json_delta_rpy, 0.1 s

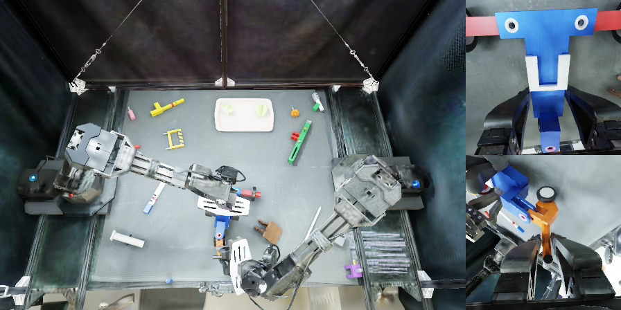R -223 18 84, 47 50 -72, -82 -5 -57, 11. L -104 7 32, 1 -1 -100, -17 -99 0, 44. Camera -319 -5 974, 41 -2 -91, -2 -100 2

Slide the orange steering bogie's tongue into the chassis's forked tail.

{"right": {"position": {"x": 1.7, "y": -0.4, "z": 0.0}, "grip": 0.00}, "left": {"grip": 0.00}}
